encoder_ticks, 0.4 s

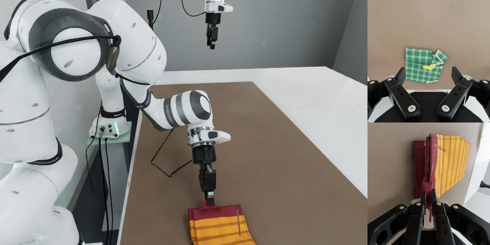R joints -11 8 45 -134 -46 101 56, 410 -320 53, 4 -74 -67, 8 -66 74, 12. L joints -1 -5 -2 -95 -1 89 0, 526 411 342, -4 -1 -100, 1 -100 1, 88. Camera 297 -800 595, 7 87 -49, 100 -8 0
1923,2144,2554,529,1523,3200,2687,12,2034,1994,2026,970,2039,3059,2049,88

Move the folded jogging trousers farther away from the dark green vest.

1945,2198,2549,568,1485,3164,2732,0,2034,1994,2026,970,2039,3059,2049,88
